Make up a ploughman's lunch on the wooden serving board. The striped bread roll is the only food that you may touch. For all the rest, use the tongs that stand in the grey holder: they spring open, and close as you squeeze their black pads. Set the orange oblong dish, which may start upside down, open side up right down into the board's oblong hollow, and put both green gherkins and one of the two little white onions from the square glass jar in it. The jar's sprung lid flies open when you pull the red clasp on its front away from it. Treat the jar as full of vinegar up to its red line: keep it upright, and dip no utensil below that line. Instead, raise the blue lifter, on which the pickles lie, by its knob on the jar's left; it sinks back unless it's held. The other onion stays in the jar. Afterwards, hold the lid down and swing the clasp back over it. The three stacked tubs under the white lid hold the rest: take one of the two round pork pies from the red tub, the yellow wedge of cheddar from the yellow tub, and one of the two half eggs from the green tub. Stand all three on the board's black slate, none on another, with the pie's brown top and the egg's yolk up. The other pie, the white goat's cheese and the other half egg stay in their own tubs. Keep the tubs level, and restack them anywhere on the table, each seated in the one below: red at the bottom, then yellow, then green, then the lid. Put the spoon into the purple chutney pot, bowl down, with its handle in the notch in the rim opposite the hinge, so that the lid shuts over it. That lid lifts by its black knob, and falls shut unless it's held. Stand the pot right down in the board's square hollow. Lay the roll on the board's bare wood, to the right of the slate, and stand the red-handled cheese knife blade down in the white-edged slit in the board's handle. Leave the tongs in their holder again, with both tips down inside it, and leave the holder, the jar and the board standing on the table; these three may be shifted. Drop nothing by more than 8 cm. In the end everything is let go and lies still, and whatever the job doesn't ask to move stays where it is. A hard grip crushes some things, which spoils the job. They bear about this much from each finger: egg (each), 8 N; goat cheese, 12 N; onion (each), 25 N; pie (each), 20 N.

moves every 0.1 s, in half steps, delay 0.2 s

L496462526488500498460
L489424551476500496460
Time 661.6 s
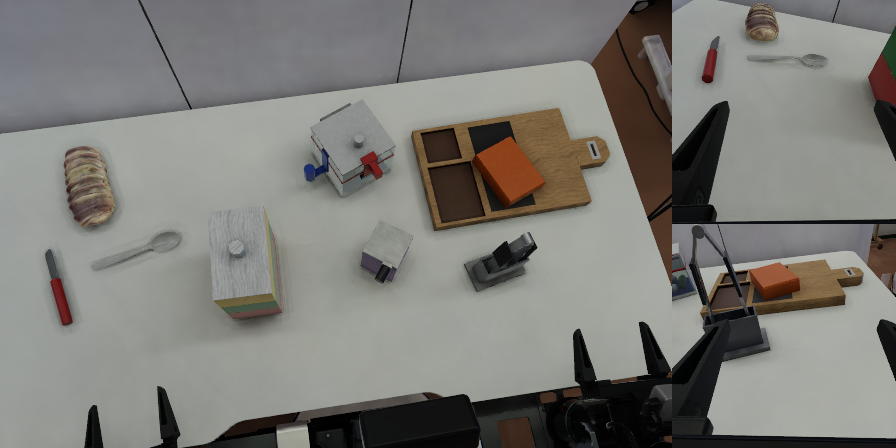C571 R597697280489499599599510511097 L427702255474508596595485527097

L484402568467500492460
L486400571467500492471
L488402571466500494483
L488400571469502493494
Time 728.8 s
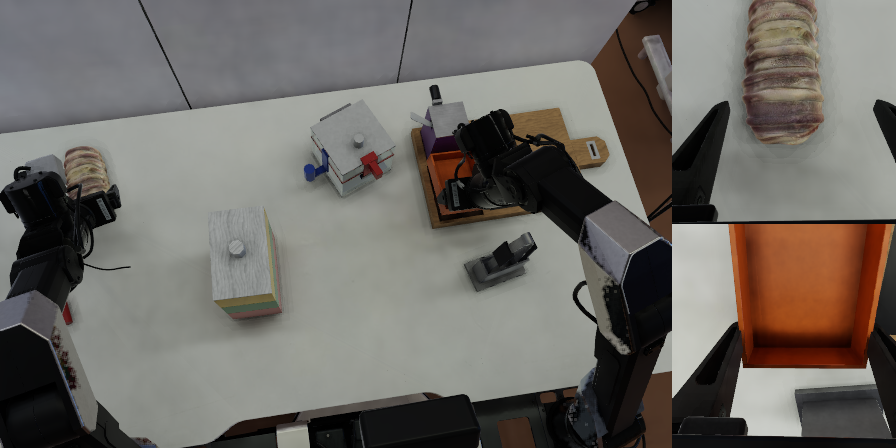C571 R552715336485595527598510518076 L395713334477570568594498534096

L496508497
L496506497
L496506497
L496504497
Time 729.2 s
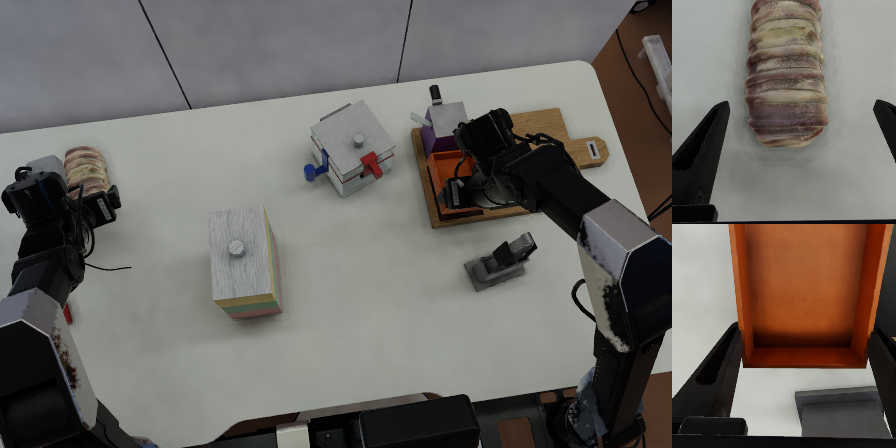C571 R552716337486595527598510517076 L395714335476570567594499534096

L498504498
hold
hold
hold
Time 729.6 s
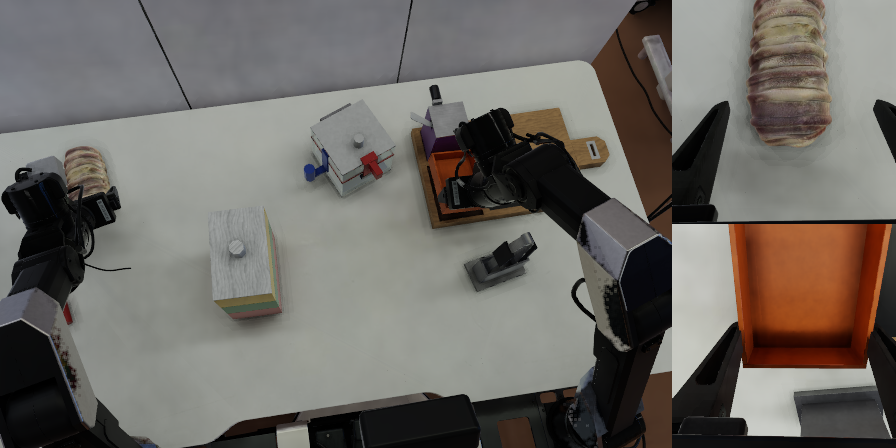C571 R553716337486595527598510516076 L394714334476570567594499535096

hold
R499516496
R499528492498500500490
R500526488
R499516494
R498512498
R503510505
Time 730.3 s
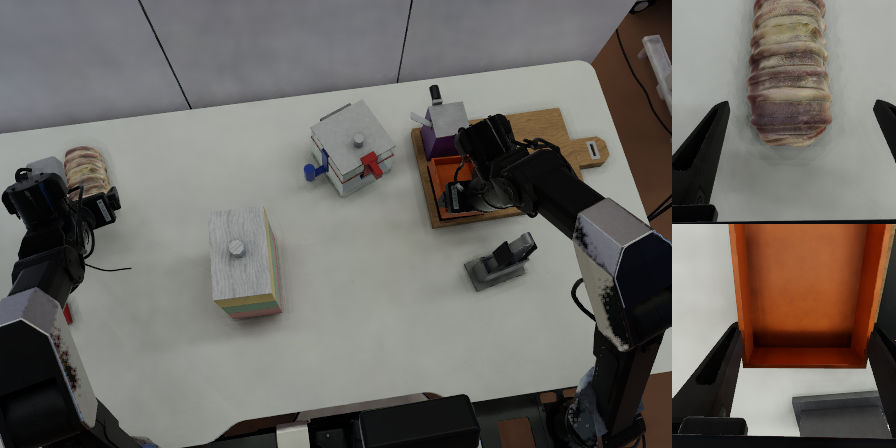C571 R553719336486596526598510516076 L394714334476570567594499535096

R509506510
R507504509
R504508503503500494490
R498512498508500489490
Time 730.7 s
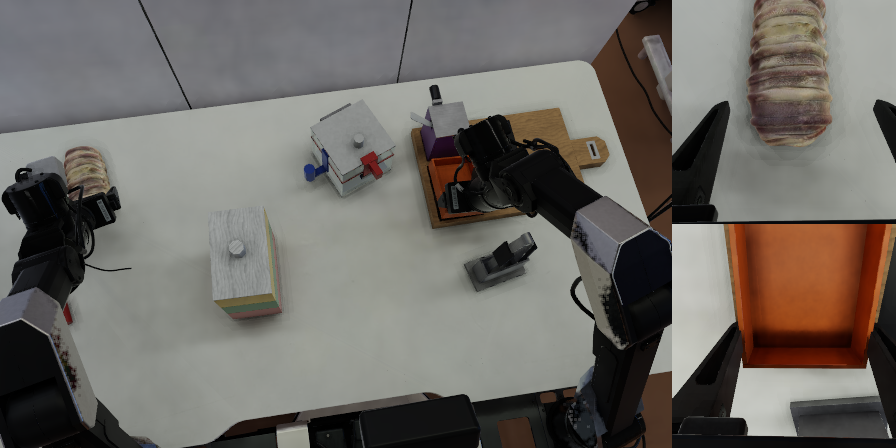C571 R553721337486596526598510516076 L394714334476570567594499535096

R499512496510498490490
R497512495510498491490
R495512493510500490490
R495512493508498491490
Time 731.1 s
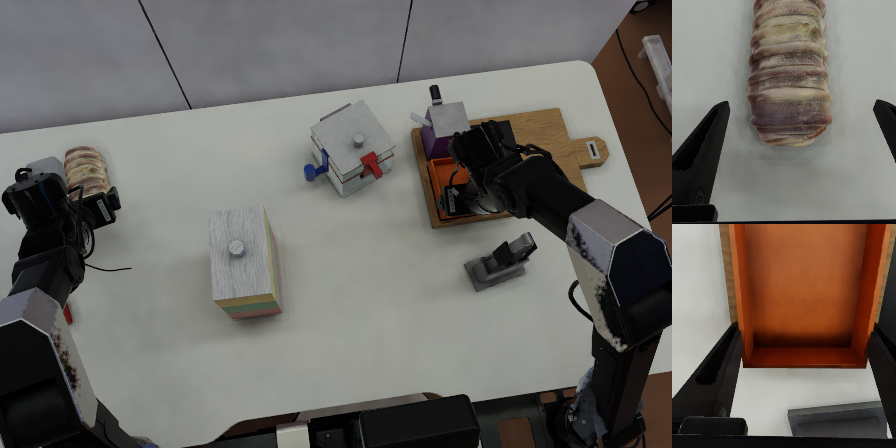C571 R553722337491595530599504516076 L394714334476570567594499535096

R495508493505498495490
R499506496
R501508496
R499508496
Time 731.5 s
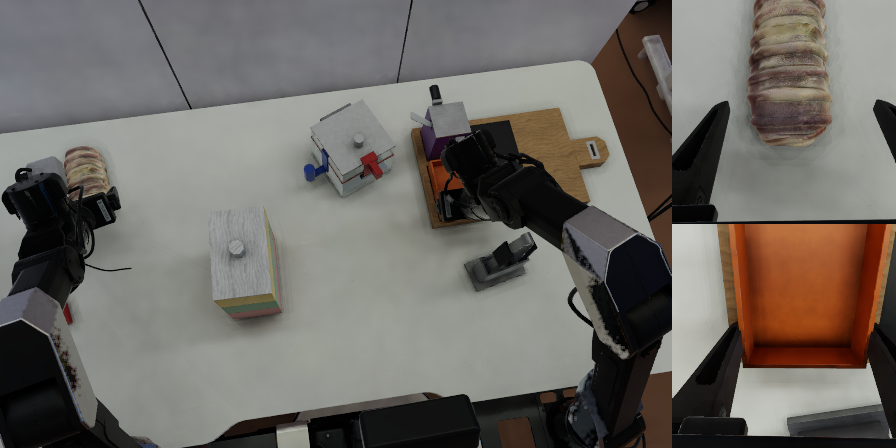C571 R553723337495594535599500516076 L394714334476570567594499535096

R499506496
R499506496
R501506496
R501506496
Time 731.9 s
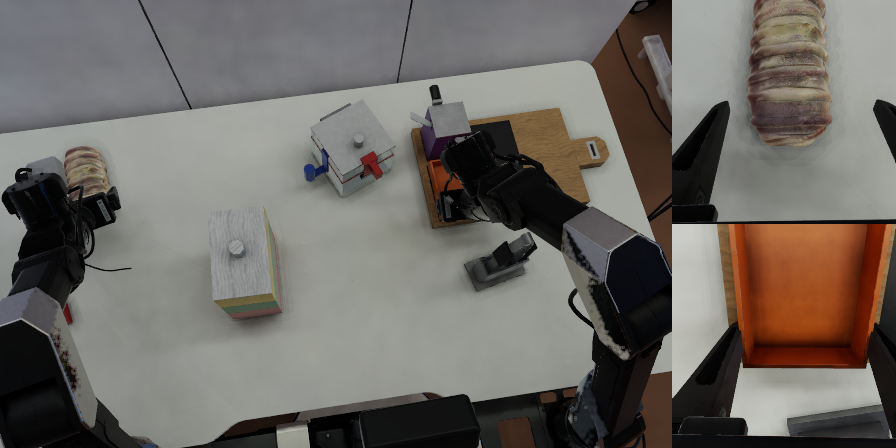C571 R553723337495593535599499516076 L394714334476570567594499535096

R500506498496500499490 L490524509
R500506498 L481550515500502500500
R500506500494500499490 L481572515
R500506498494500499490 L486572512
R500506498 L494544509
R500506498494500499490 L497520506
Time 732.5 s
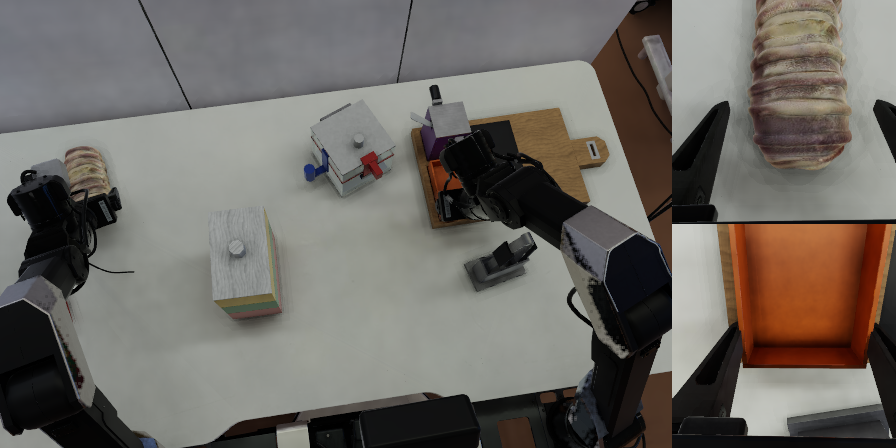C571 R553723337495594534599499516076 L392723337476570567594500534096

R500506498494500499490 L497510504
R500506498494500499522 L497502504502500500460
R500506498496500499522 L500502500500500500460
R500504500498500500516 L500502498500500500462
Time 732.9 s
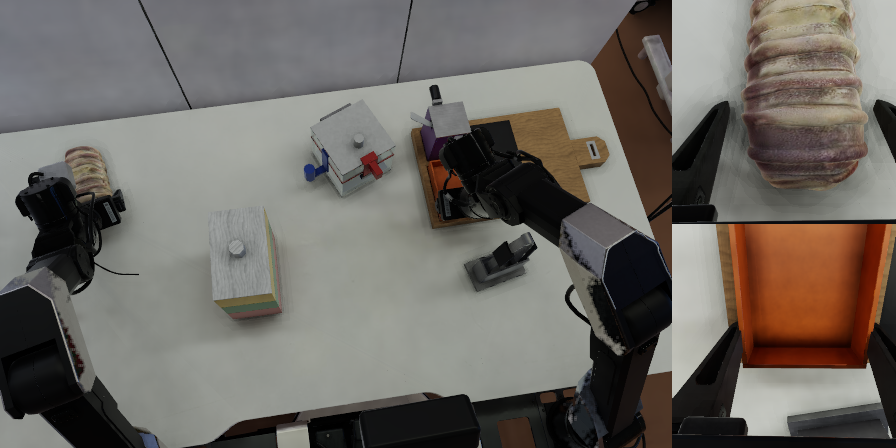C571 R553723337496594533599499516078 L391727338476570567594500534090

L500502498500500500479
L500502498500502500480
L500502498500502500480
hold
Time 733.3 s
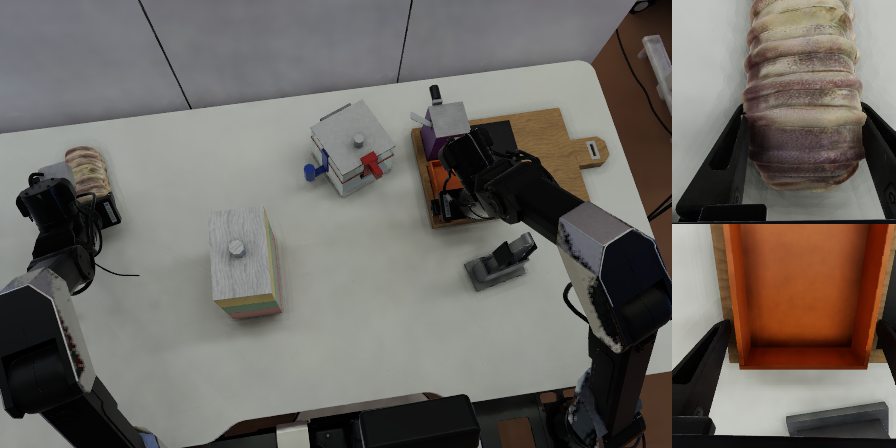C571 R553724337496595531599499516096 L391727339476570567594500534066

R498468498 L500466500
R498438498 L500430500
R497444504 L500438500
R497464506506500503500 L497458508506500503490
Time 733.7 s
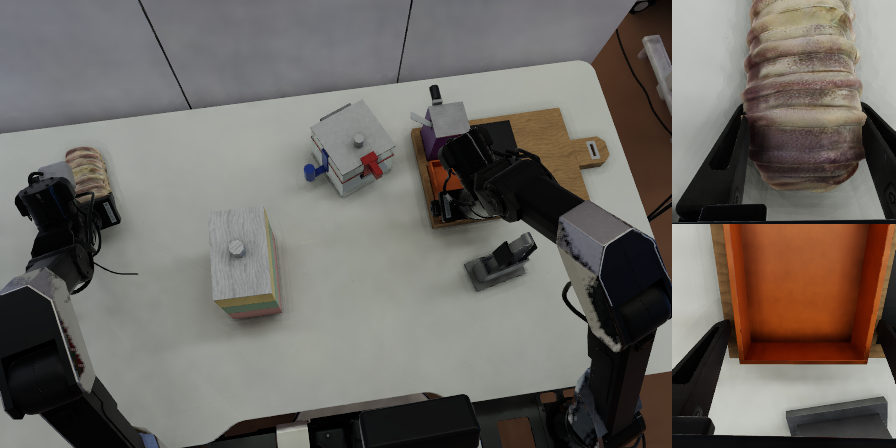C571 R553723336497596529599498516096 L391726338477572566594500534066

R500482500 L499486504
R500488502
R500488502 L500496502
R500488502 L500496502
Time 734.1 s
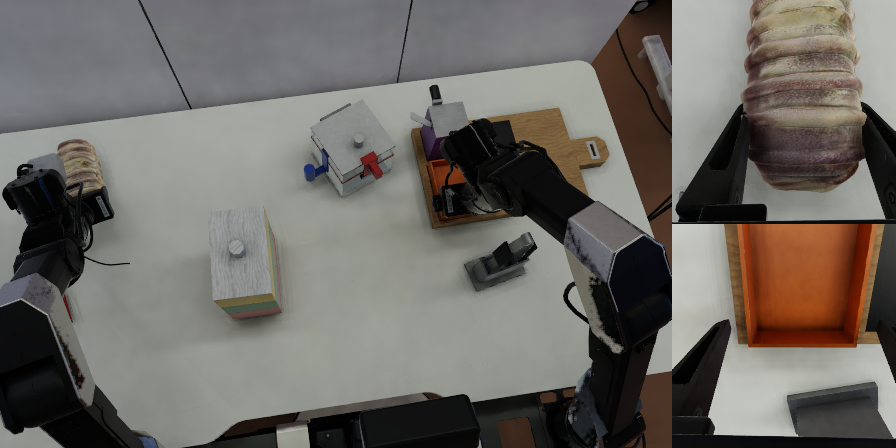C571 R553718336497596529599498516096 L391719338476571567594500534066

R500490502 L500496502
R500492502 L500496502
R500494500
hold
hold
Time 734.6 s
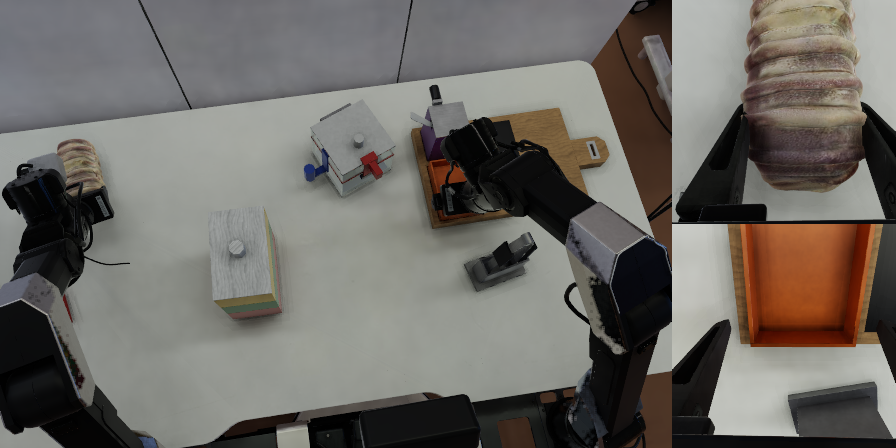C571 R553717336496595530599499516096 L391719338476570567594500534066

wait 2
R496460487503492505500 L528462491500514500490
R492418474509484510500 L558424482498528500490
R483400471515478517500 L571388478502532500490
R478406472519474519500 L574376480506534503490
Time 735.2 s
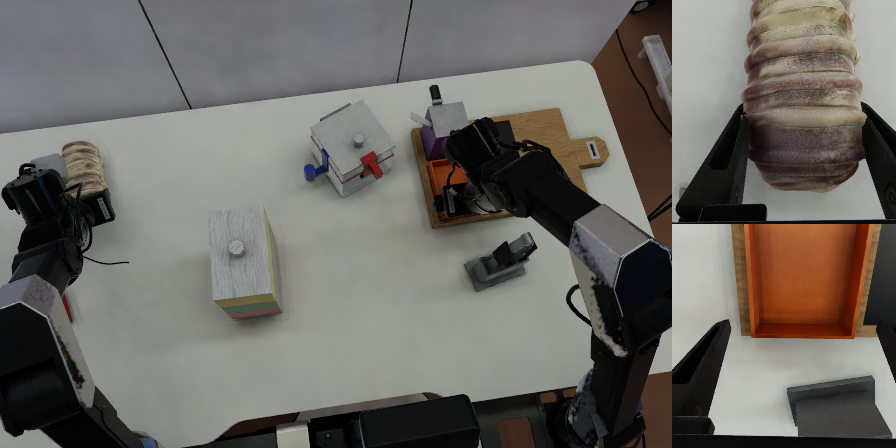C571 R553714334495595530598500519096 L394718336480573566596500528066

R482430475516476515500 L564400481504530503490
R488448478512480512500 L554422483502524500490
R487460480510482512500 L547432486502520500490
R493472485507488509500 L534452490502514500490
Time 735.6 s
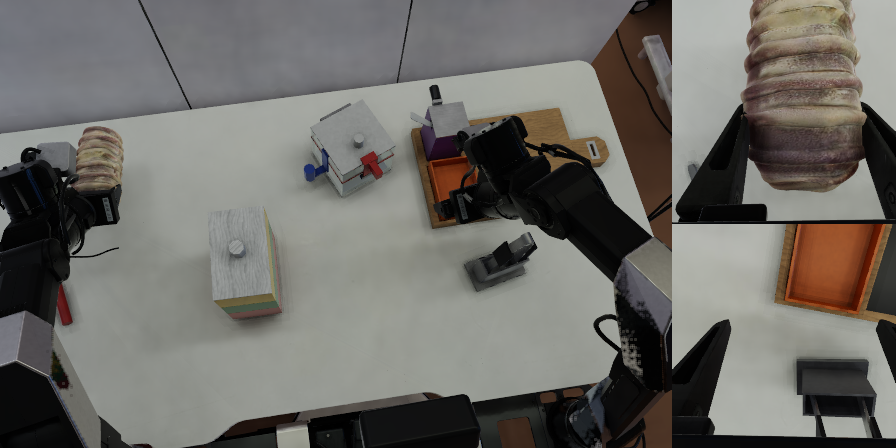C571 R549699330480591537594507535096 L407698332494572569600501507066

R493476485507488507500 L536448490502516500490
R489476482509486510500 L543446485500520500490
R487474480509484510500 L551436484502524500490
R493478485507488507500 L538448490504516501490
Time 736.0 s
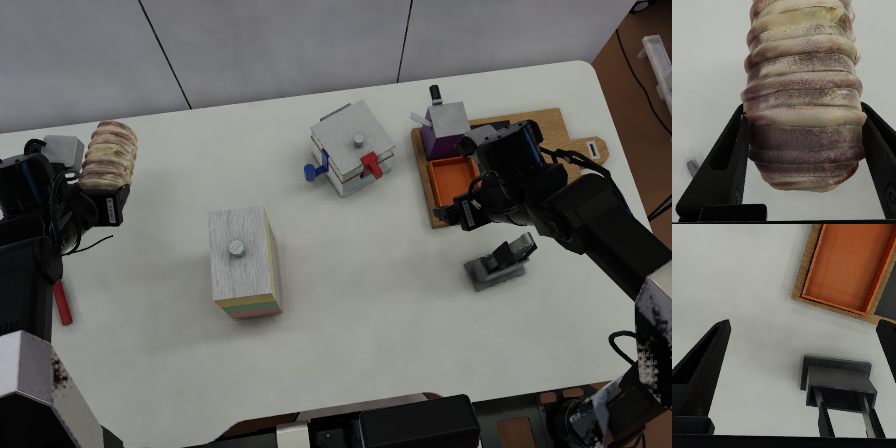C571 R547694327471588539589510544096 L414689329502573569600501495066

R491480484507486507500 L543458487502518500490
R487484480509484510500 L556462481500524500490
R486482477508482512500 L567456477500528500490
R493486483507488507500 L543466485502518500490
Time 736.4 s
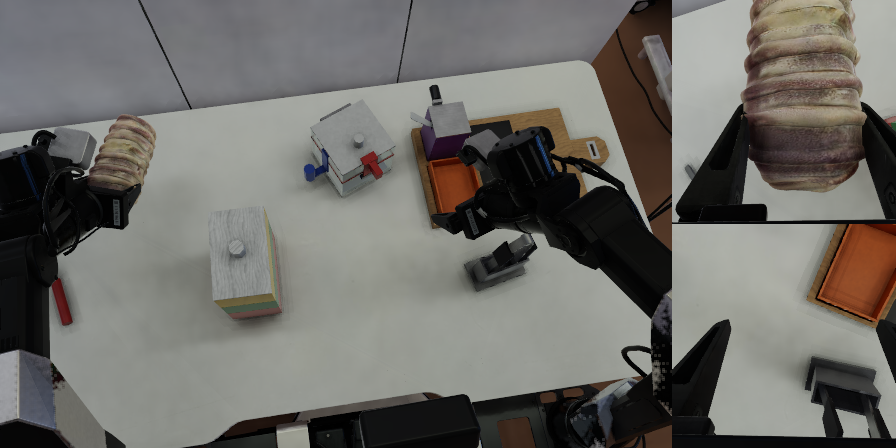C571 R545690324462584539584513553096 L422680327511573568598502482066

R493486485507488507500 L547476484502518500490
R487488480509484510500 L561484478500524500490
R486488475509482510500 L573482474500530500490
R488490474510482510500 L573484474500528500490
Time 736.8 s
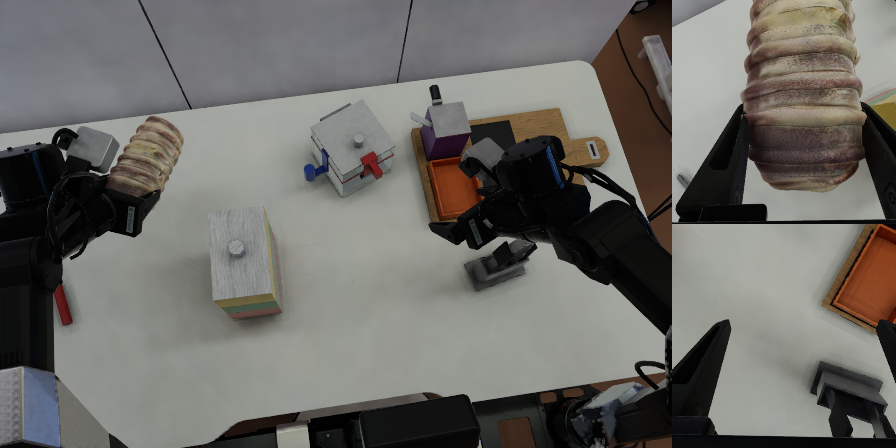C571 R542687320454579539577515561096 L432675323521573565595502467066

R486490473510480512500 L574492472500528500490
R486492473510480512500 L574496472500530500490
R486494475510482512500 L574496470500530500490
R486496473510482512500 L576498470498530500490
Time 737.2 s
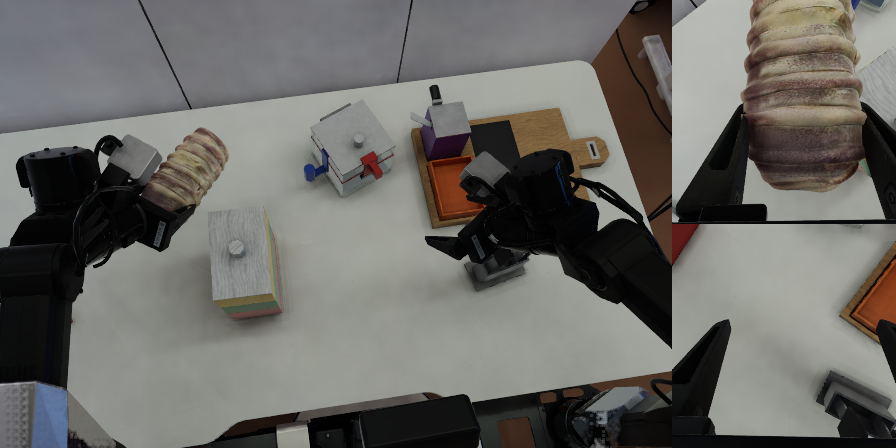C571 R539686316443573537568516572096 L446673319532573560586503450066

R486498473509482510500 L574500470498528500490
R486498473509482510500 L574500470498528500490
R486498473510480512500 L576498470500530500490
R486500473510480510500 L574498470498530500490
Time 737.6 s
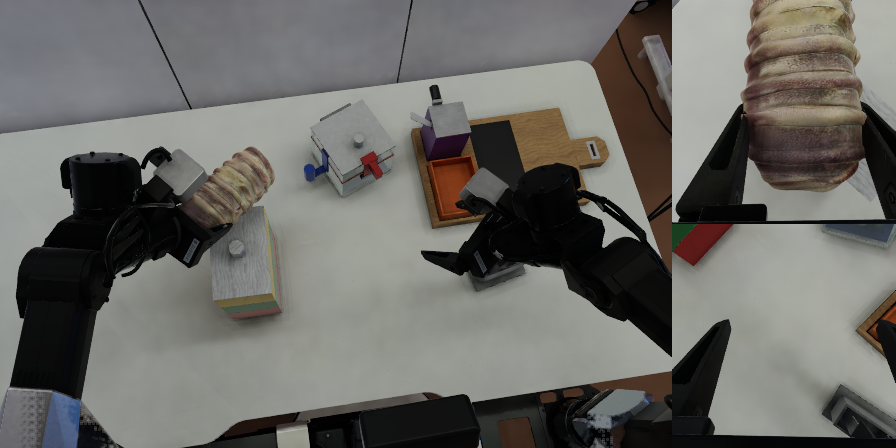C571 R536685312433566534557516581096 L459673314543574552575503434066

R488500474509482510500 L574498472498530500490
R486500473508482512500 L576500472498530502490
R486502475509482510500 L576504472498530502490
R486502475510482510500 L576502472498530500490
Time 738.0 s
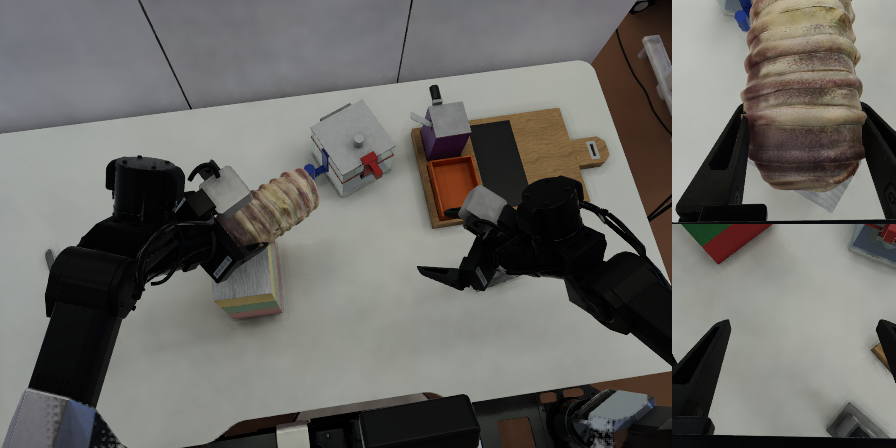C571 R533684307424559529545514588096 L473672308552574543561503421066

R484502473510480512500 L576502472498530500490
R486502473509480510500 L571504474498528502490
R488506476509480510500 L571514474498532502490
R486506475510478512500 L571522474498534500490
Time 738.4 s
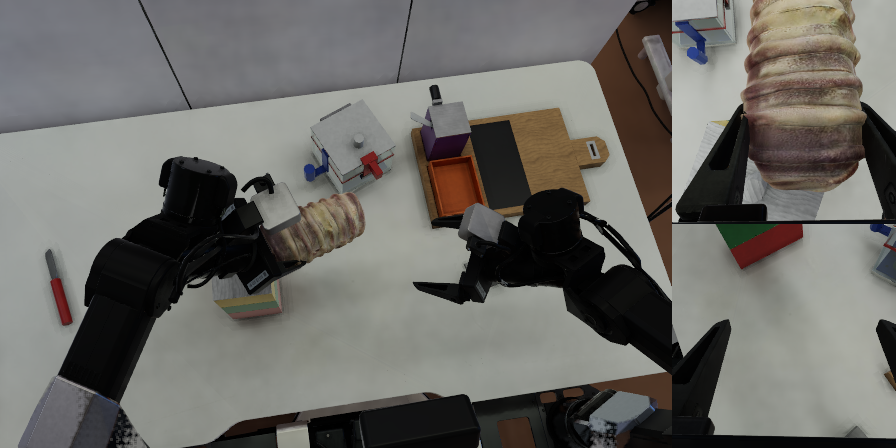C571 R530684302417551522532511594096 L487673303558575531545503411066

R489510480509484510500 L556522479496526499490
R491516484509484510500 L546540481496528501490
R490520486508480512500 L541552485498532502490
R493522491505484507500 L533554485496526501490
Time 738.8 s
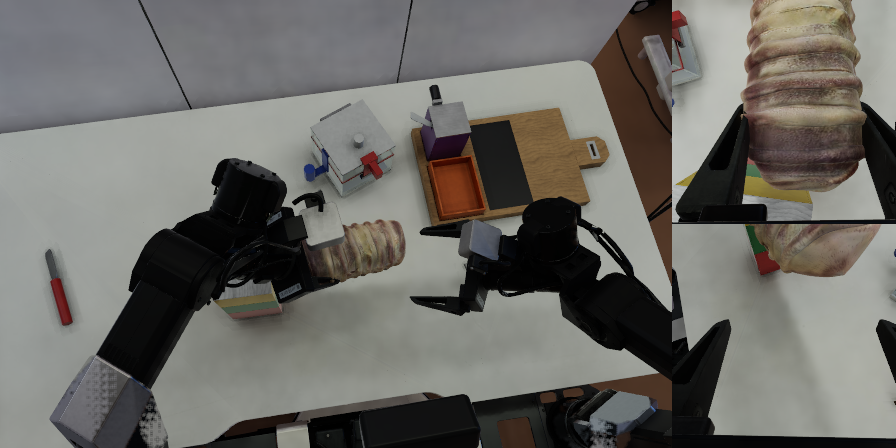C571 R527684298411543514519506598096 L498676299563575518525502403066

R494526499503490505500 L520554491496518501490
R491524503503492505500 L509548495498514502490
R491526503502492502500 L505542497498512502490
R493524503 L502532498498510500490
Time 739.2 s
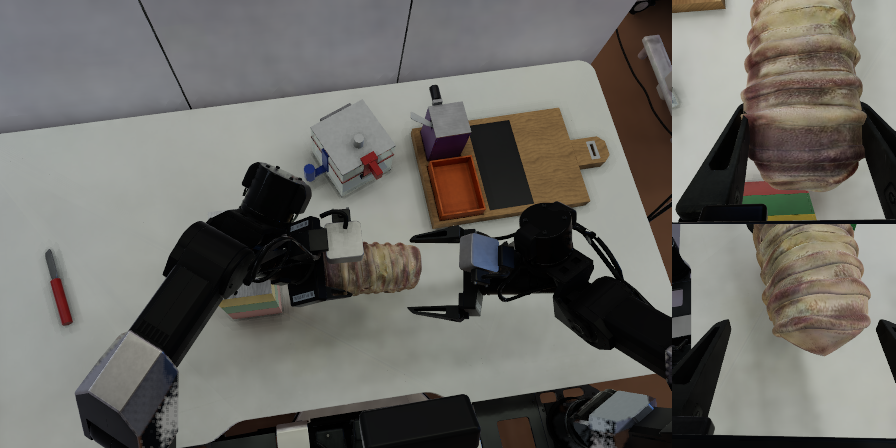C571 R525686296407536506507501600096 L504685297565576507509502400066

R495520503500496500500 L502530498498506500490
R496516501 L502524500498504502490
R498516502500496500500 L500520500498504502490
R498514502 L500520500498506500490
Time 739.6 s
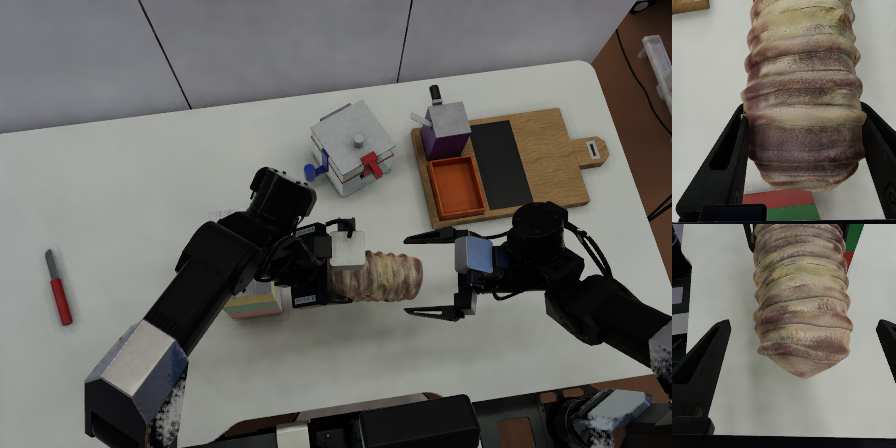C571 R524689296406535504504500600096 L504691296565576503502502400066

R498514502500498500500 L500520498
R498514502500498502500 L500520500498504500490
R498512500 L500514500
R500512502 L500508502
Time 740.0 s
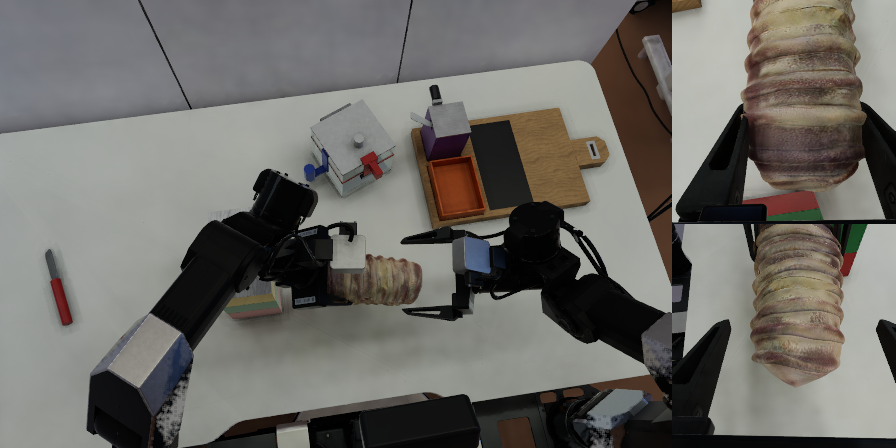C571 R523690296406534502502499600096 L505694296565576500499502400066

R500508500 L500504502
R500506500
R500506500
R502506502
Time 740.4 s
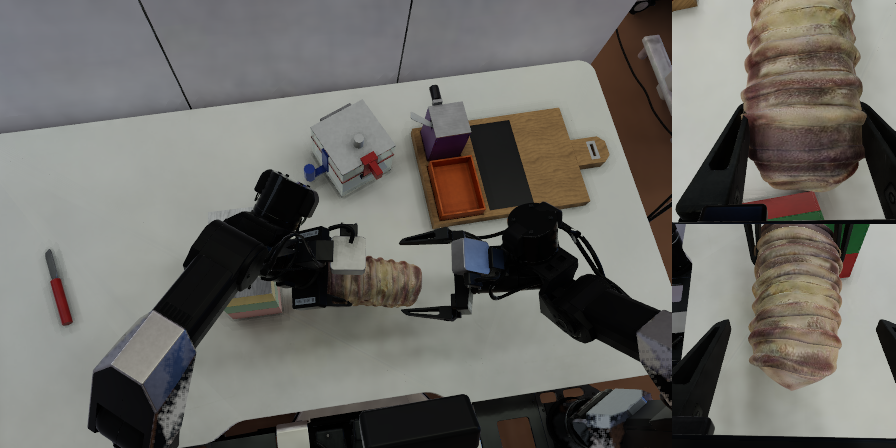C571 R523690296406533502501499600096 L505695296565576499498501400066

R500506500
R500504500
hold
hold
hold
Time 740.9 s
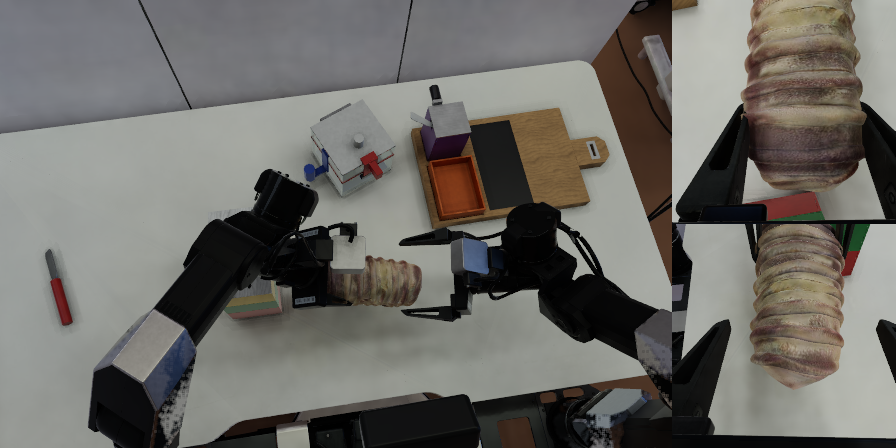C571 R523691296406534501501499600096 L505695296565576499498501400066

R492506499500502512500
R485512495500506522500
R477524492497502516500
R473526493
R470518497
R474512498
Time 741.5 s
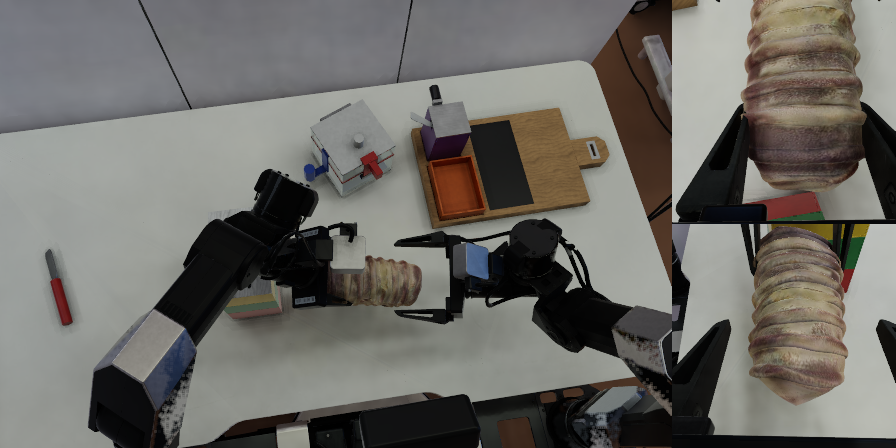C571 R520692296403523504504499600096 L505695296565576499498501400066

R478506498500500502500
R480504499
R482506499
R482510497
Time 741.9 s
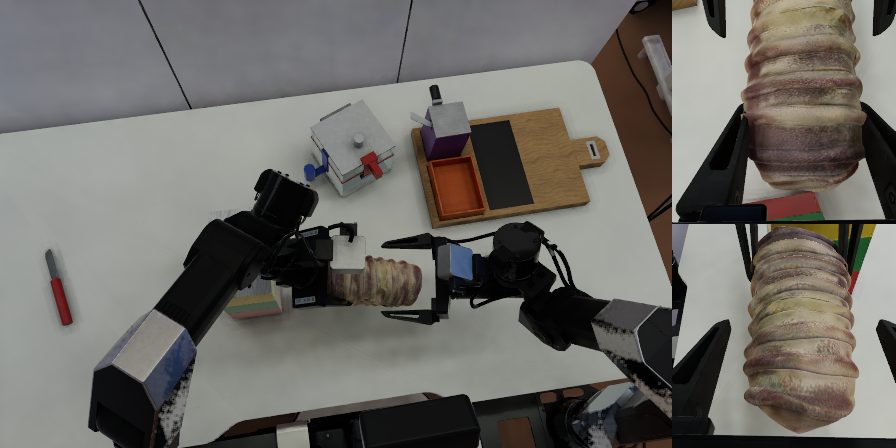C571 R516694296403522504504500600096 L505695296565576499498501400066

R484506499
R490502500
R494498501
R498498502500502502460
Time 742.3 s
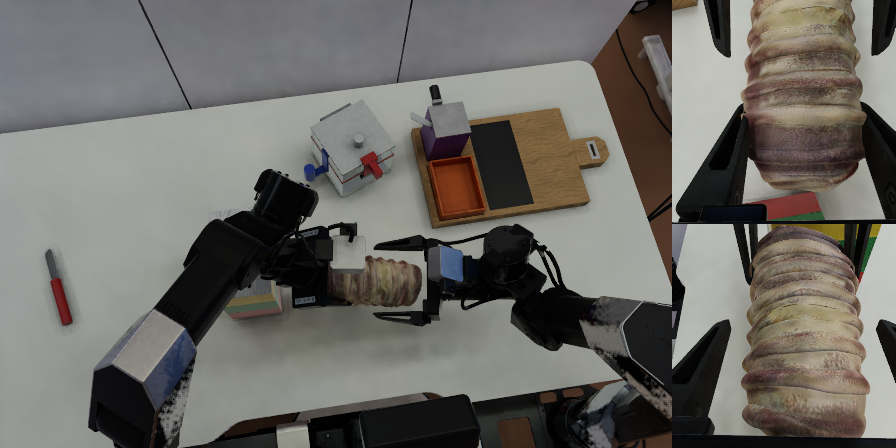C571 R514695296403522504504500600096 L505695296565576499498501400066

R498498502500502502460
R498500500500500500462
R500502500500500498480
R500500500500500500485
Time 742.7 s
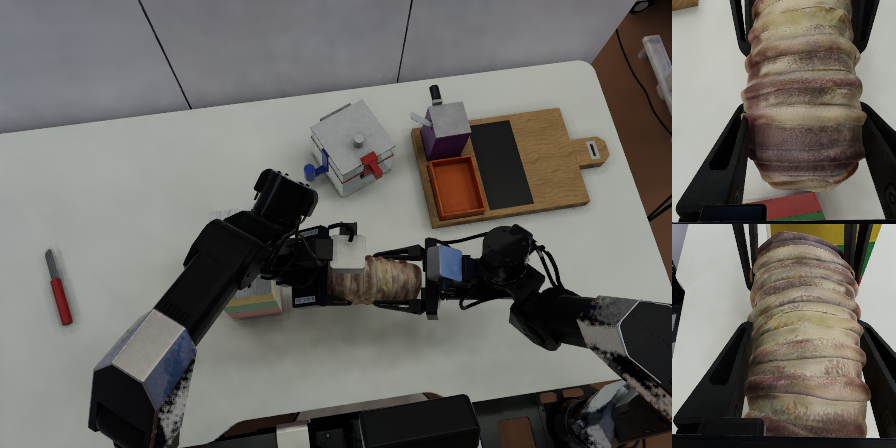C571 R513695296402521504504500600063 L505695296565576499498501400066

R500500500500500500485
R500498500500500500485
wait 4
L500500500500500500526
L500500500500500500526
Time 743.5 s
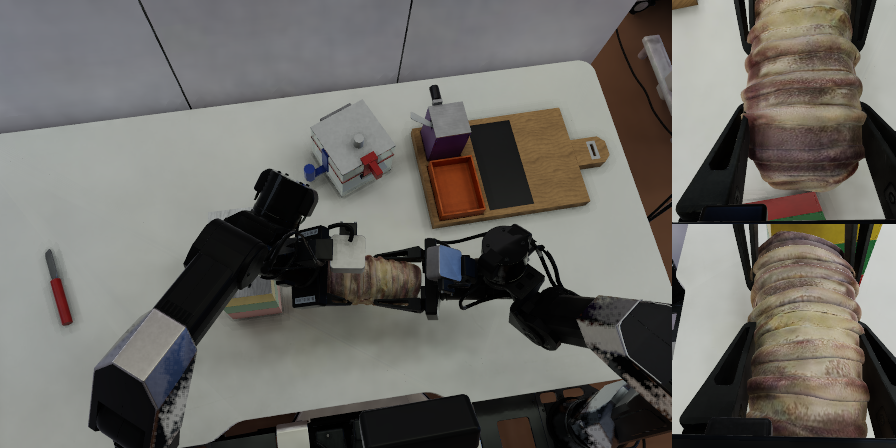C571 R513695296402522504504500600061 L505695296565576499498501400066

L500500500500500500519
hold
hold
hold
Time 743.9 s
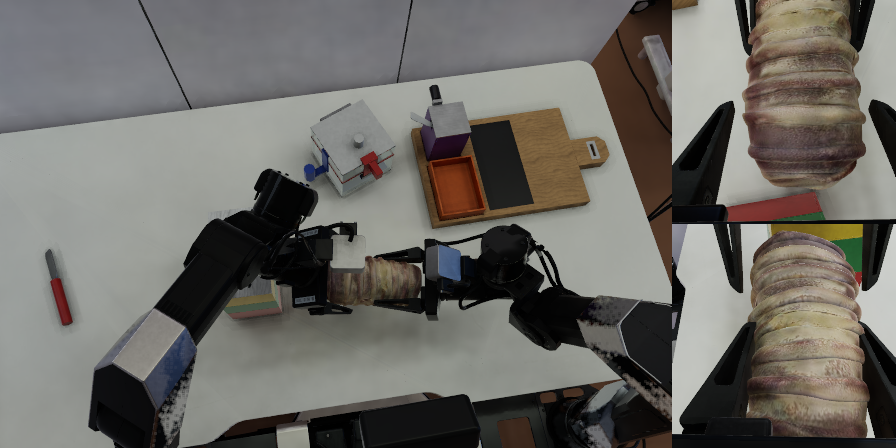C571 R513696296403523504504501600061 L505695296565576499498501400090

hold
L480478501
L461454501
L452442506
L448446517502492500500
L443452525500488500500
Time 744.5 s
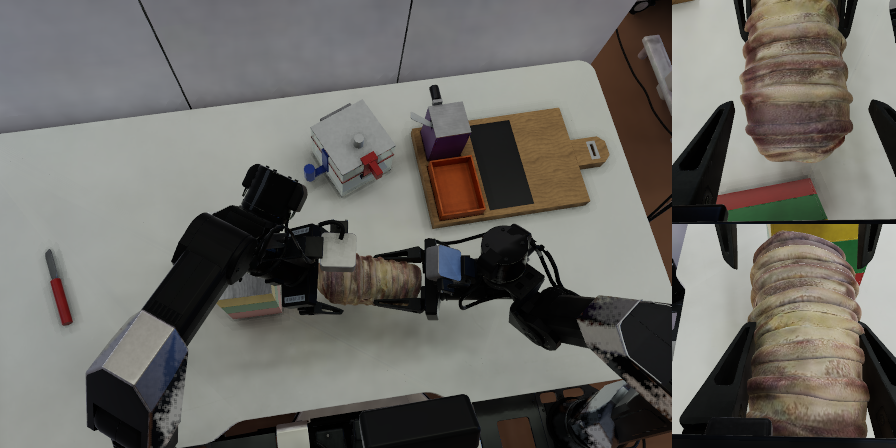C571 R513695296403522504504501600061 L500691295564577498497500400090

L447460527500486500500
R520484516500510500490 L468480521500490500500
R541468533498520500490 L488496512
R555452544500526500490 L495502505
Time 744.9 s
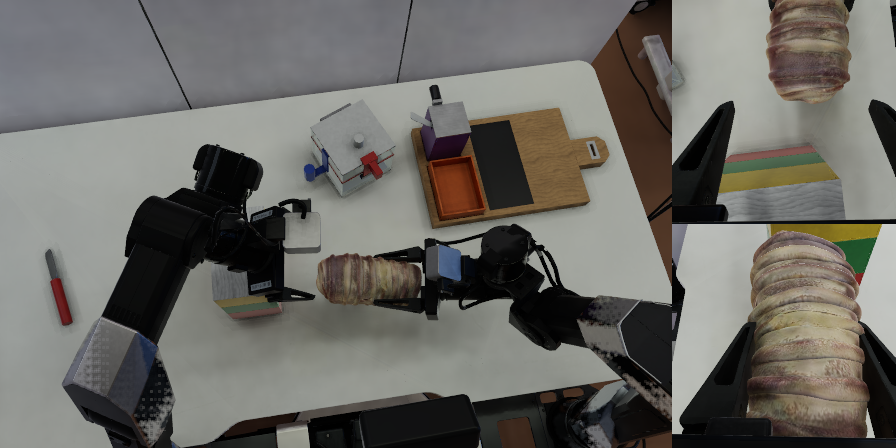C571 R513695296403523504505501600061 L491682299564576503504500400090

R539458531504518501490 L496504501
R539458531504520501490 L495502503
R547458536500524500490 L495502503
R558450542500528500490 L495504503500498500500
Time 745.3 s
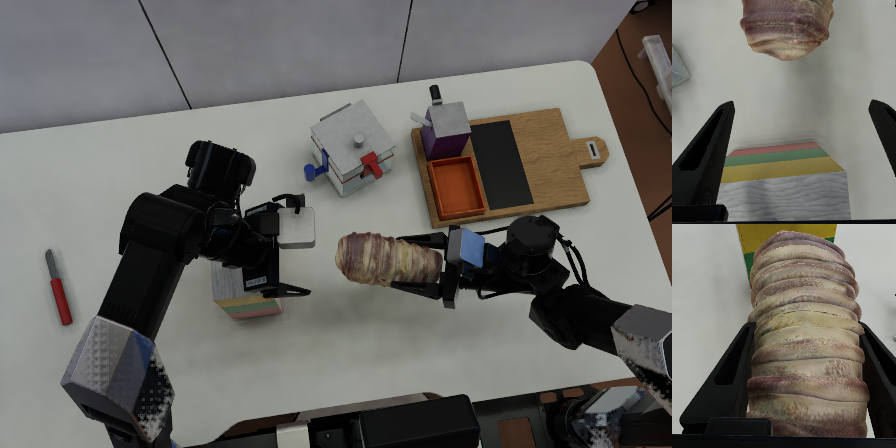C571 R520690302404524516517502599061 L490681300564576504505501400090

R540458529504518503490 L497504504
R542458529504518503490 L498502502
R549460535500522500490 L495500503
R557452544500528500490 L495500503500498500500
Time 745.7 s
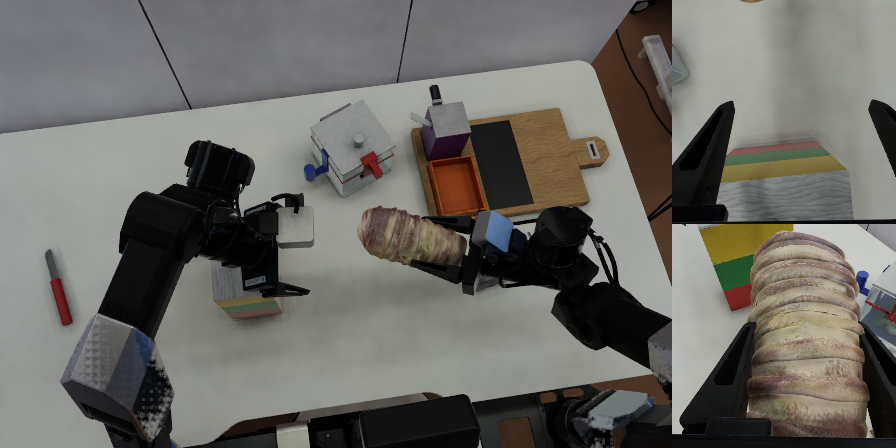C571 R528683308407525528529502596061 L489682300564577503505500400090

R540462529502520500490 L495500503
R542464529502518500490 L495500503
R549462535498522498490 L495502503500498500500
R559454545500528498490 L495502503
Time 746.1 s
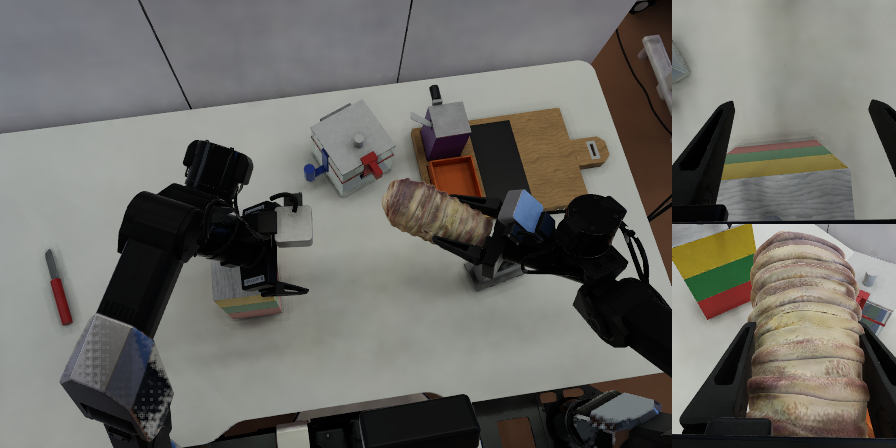C571 R536677314412525540542503591061 L489682300564577504505500400090

R540464529502518500490 L496500501
R544474530502520500490 L495500503
R554482540498526500490 L495500503500496500500
R559480545498528500490 L495500503
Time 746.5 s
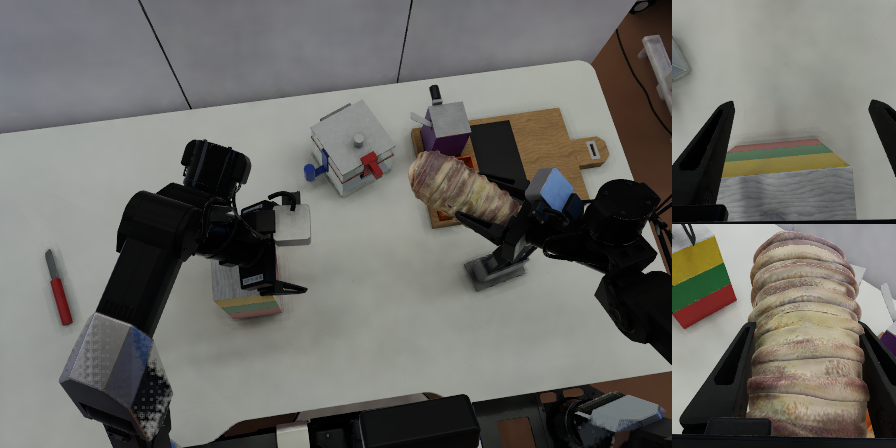C571 R544671320418527551553502585061 L488683301564577504506500400090

R563496545498528498490 L495500503
R565512548498530498490 L493500503
R563524545498530498490 L493500503
R558540540496528499490 L493500503
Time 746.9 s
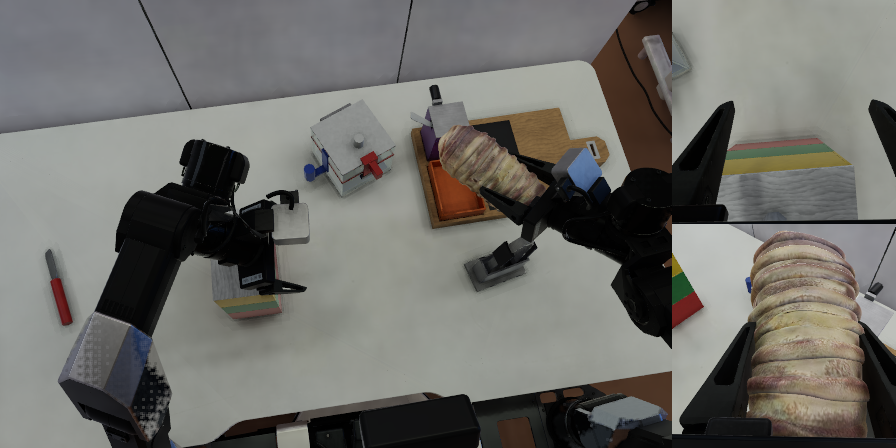C571 R554668328428527564566502575061 L488683301564577505507500400090

R554556538494524499490 L495500503500498500500
R554564538494524497490 L495500503
R536548526494516497490 L496500501
R534548524494516499490 L495500503
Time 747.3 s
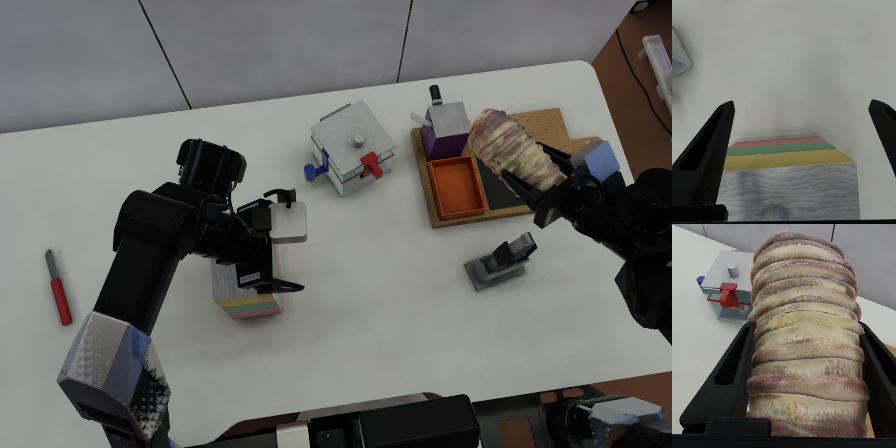C571 R564674335440527575578501563061 L487683302564577505508500400090

R542554529496520499490 L495500503
R549566535494522499490 L495500503500498500500
R532554524492514499490 L496500501
R534554524492516499490 L495500503
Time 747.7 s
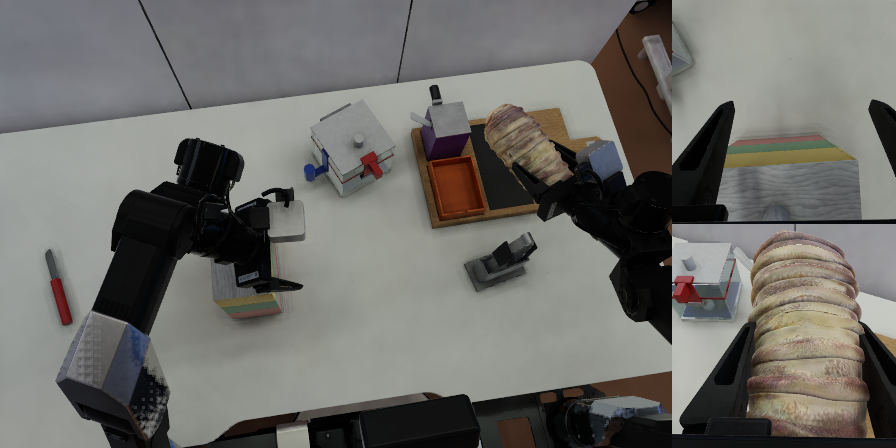C571 R570681340449528581585501553061 L486683302564577505508500400090

R542556529494520499490 L495502503500498500500
R549568533494522499490 L495502503
R533556522492514499490 L496502501
R533556522492514499490 L495500503
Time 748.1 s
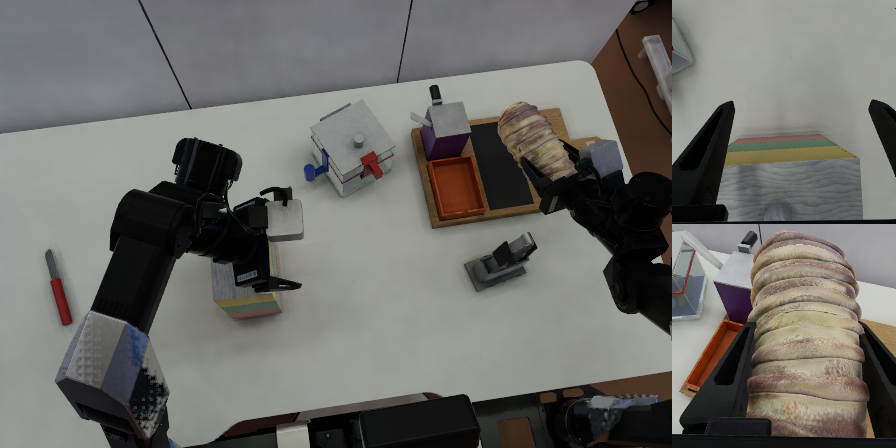C571 R577689346458529586590501543061 L486683302564577506509500400090

R540556527494518499490 L495498503502498500500
R549570533494522499490 L495498503
R533558520492516501490 L498498502
R533560520492516501490 L496500501
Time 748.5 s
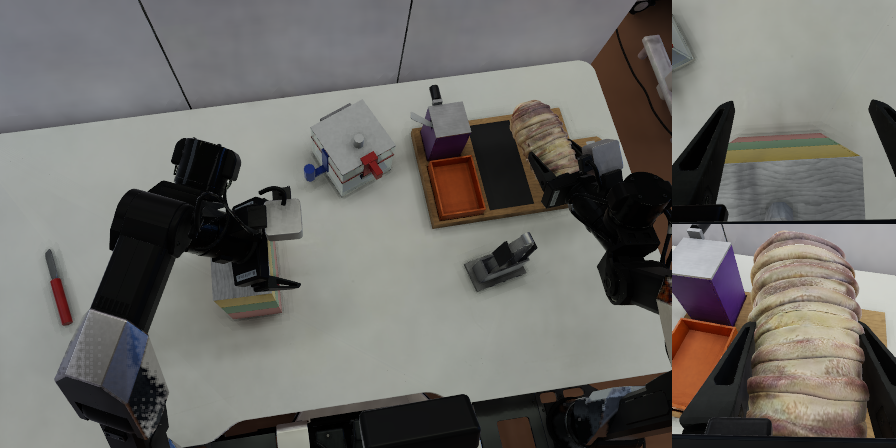C571 R584697351468529590594500533061 L486684303564577506510500400090

R540560527494518499490 L495500503500498500500
R546568530494520499490 L493500503
R533562520490514500490 L495500503
R521560510492508501490 L496500501
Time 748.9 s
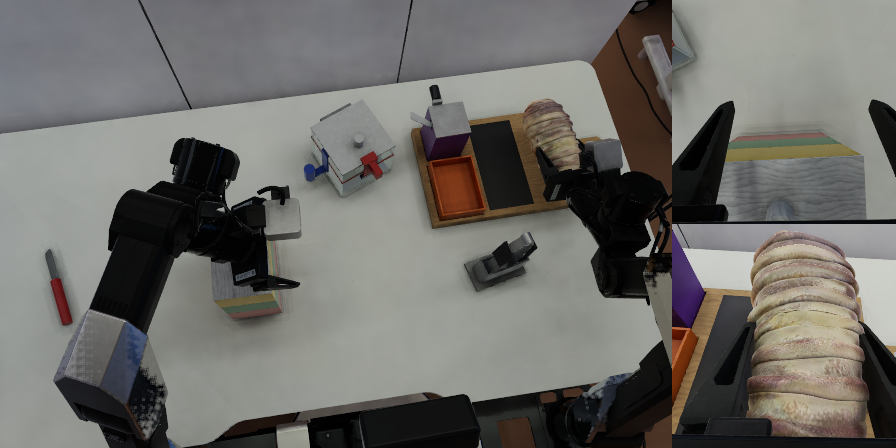C571 R590704356478529593597500523061 L485684303564577506510500401090

R513552504494506499490 L498500502500498500500
R512552502494506499490 L497502504
R510548502494504501490
R508540501
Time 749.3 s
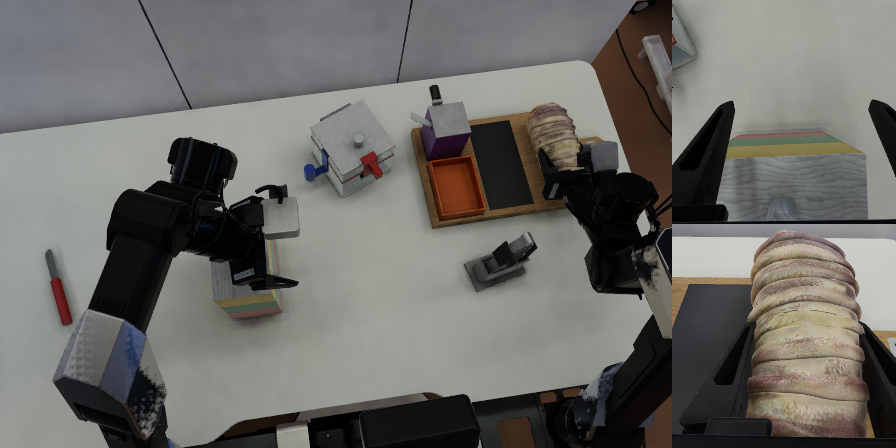C571 R594712358484531594598500517061 L485684303564577507511500401090

R508534499 L498500502
R504526499
R504522499 L498500502
R503522496 L498500502500498500500
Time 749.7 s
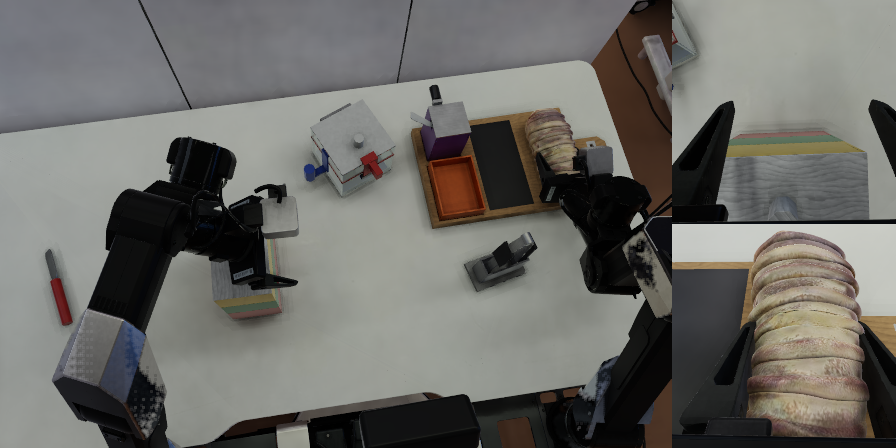C571 R595717359485532593599500516061 L484684303564577507511500401090

R503526496 L495502503
R503522496
R503516496496502499533 L496500501
R503508496498502500533 L495502503500498500500
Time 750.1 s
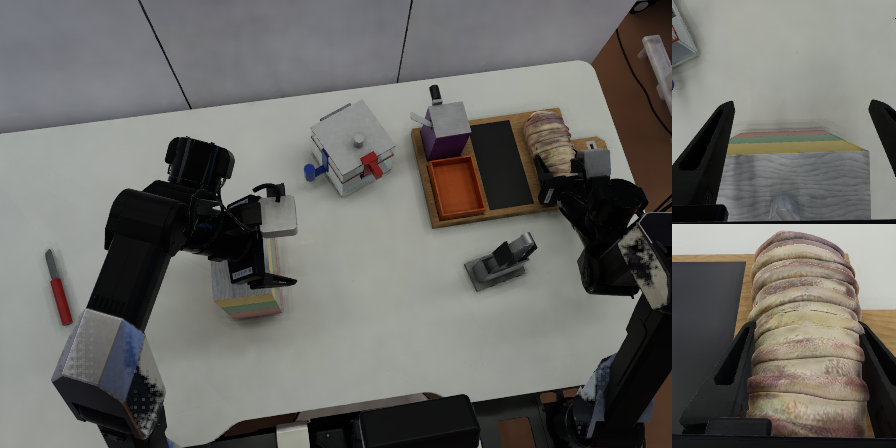C571 R595720359485532594599500516061 L484684304564577508512500401090

R501508496498502500524 L498502502
R501508496496502501506 L498500500
R501508496
R500504498
